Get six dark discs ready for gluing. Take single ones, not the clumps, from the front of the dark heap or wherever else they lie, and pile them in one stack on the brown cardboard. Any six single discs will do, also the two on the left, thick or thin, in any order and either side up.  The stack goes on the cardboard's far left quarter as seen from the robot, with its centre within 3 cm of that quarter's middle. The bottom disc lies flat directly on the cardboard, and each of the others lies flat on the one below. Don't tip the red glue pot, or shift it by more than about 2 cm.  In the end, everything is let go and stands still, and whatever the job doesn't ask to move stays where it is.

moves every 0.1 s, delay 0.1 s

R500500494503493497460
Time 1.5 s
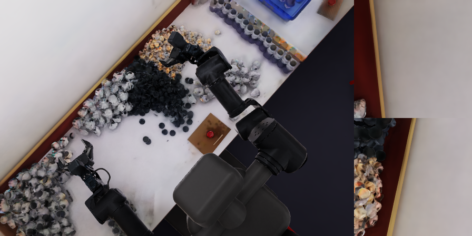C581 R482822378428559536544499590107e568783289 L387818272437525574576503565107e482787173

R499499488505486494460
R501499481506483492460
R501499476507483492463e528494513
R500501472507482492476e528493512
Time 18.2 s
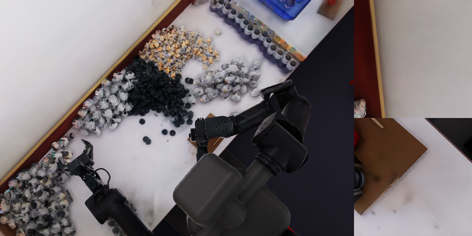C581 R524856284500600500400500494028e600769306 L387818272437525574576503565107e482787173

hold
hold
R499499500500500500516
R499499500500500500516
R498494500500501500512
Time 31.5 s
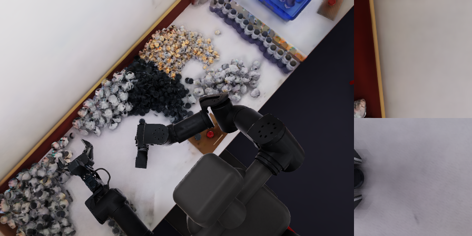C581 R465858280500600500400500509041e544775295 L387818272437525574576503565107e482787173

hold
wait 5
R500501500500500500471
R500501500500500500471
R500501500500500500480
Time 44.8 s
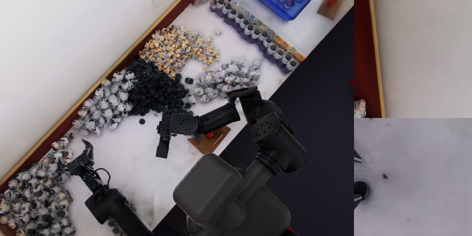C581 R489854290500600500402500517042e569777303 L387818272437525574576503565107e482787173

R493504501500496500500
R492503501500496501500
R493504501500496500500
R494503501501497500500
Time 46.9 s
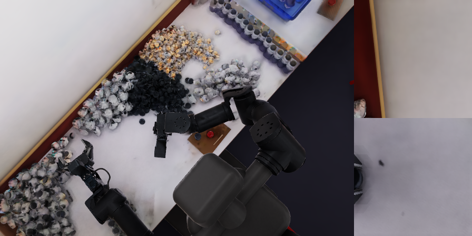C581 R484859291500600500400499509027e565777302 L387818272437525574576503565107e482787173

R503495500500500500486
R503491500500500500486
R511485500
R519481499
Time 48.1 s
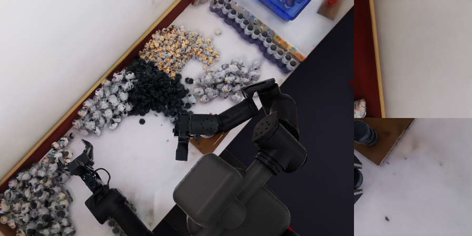C581 R507846287500600500400500509027e587772308 L387818272437525574576503565107e482787173

R531496496
R520498498
R516500498
R516501498
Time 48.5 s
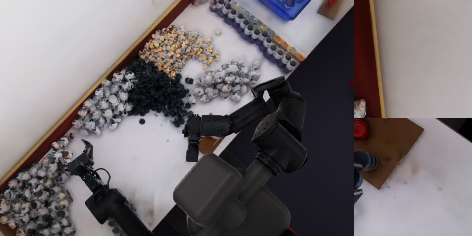C581 R517845286500600500400500509027e595768309 L387818272437525574576503565107e482787173

R517501498
R514501498
R511500499
R507500499
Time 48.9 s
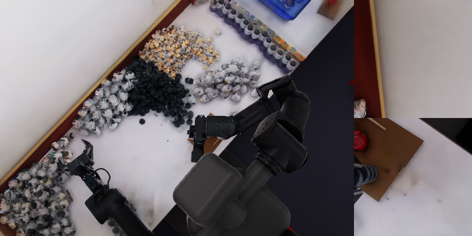C581 R522846285500600500400500509027e599766309 L387818272437525574576503565107e482787173

R504503500
R502506500
R502508501
R501507499
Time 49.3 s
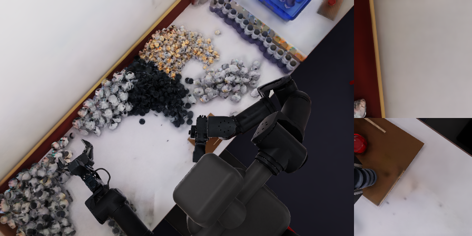C581 R523847285500600500400500509027e600766309 L387818272437525574576503565107e482787173

R501504499
R501502498
hold
hold
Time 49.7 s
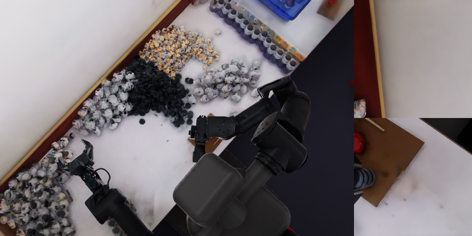C581 R523849285500600500400500509027e599766309 L387818272437525574576503565107e482787173

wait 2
R500499500500500500540
R500499500500500500540
R500493500500500500535
R500488500500500500516
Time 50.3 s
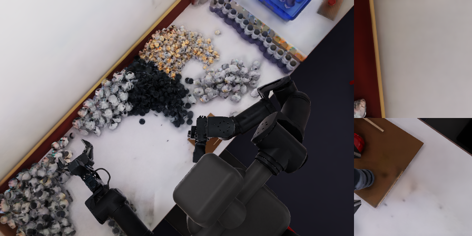C581 R523848285500600500400500509060e599766309 L387818272437525574576503565107e482787173

R501480506501500500505
R501473511
R500471517
R500473520
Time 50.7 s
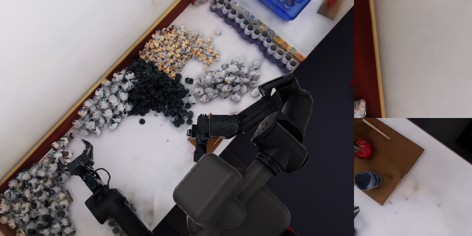C581 R524840286500600499400500509070e601764311 L387818272437525574576503565107e482787173

R500484515
R499493508
R500498502
R500499502
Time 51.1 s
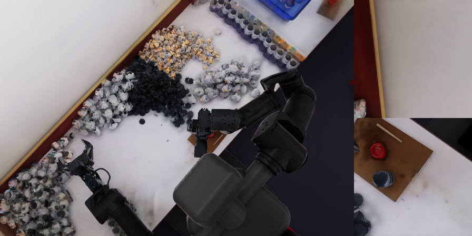C581 R524835290500600500400500509070e602760314 L387818272437525574576503565107e482787173

R500499502
R500499502
R499499502
hold
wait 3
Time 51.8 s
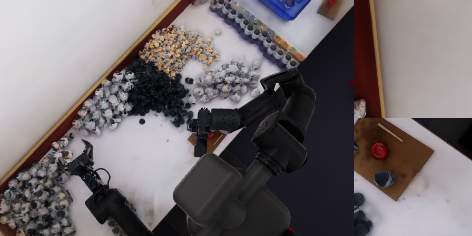C581 R524835290500600500400500509070e602760314 L387818272437525574576503565107e482787173

hold
hold
hold
hold
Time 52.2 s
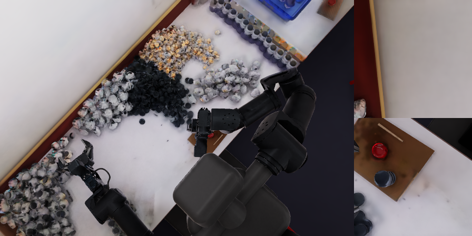C581 R524835290500600500400500509070e602760314 L387818272437525574576503565107e482787173

hold
hold
hold
hold
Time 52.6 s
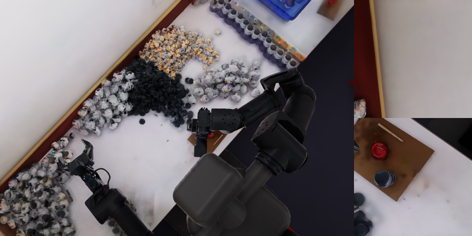C581 R524835290500600500400500509070e602760314 L387818272437525574576503565107e482787173

hold
hold
hold
hold
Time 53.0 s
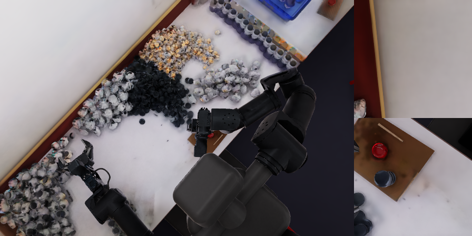C581 R524835290500600500400500509070e602760314 L387818272437525574576503565107e482787173

done
